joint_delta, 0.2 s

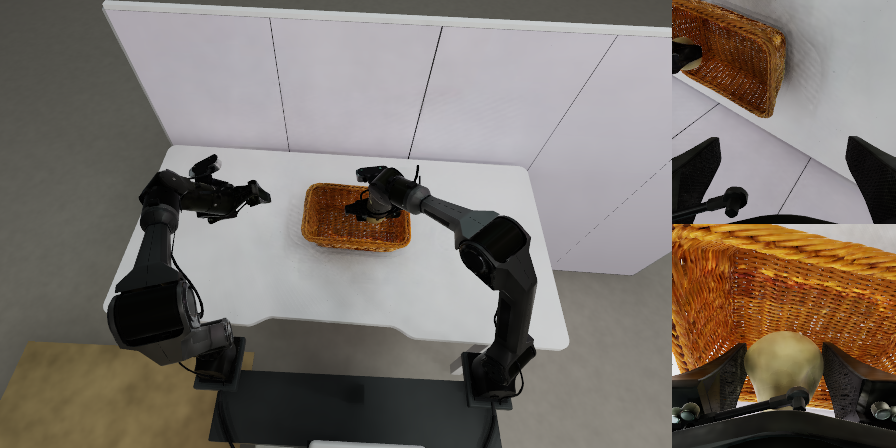R joints 42 114 -86 -14 53 39, 362 -40 120, 30 2 -95, -16 99 -3, 59. L joints 17 72 -51 -42 62 23, 290 260 239, 44 -46 -77, -7 84 -54, 100. Camera -197 34 958, 53 3 -85, 6 -100 1

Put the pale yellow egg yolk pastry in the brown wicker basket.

R511555507475438539495
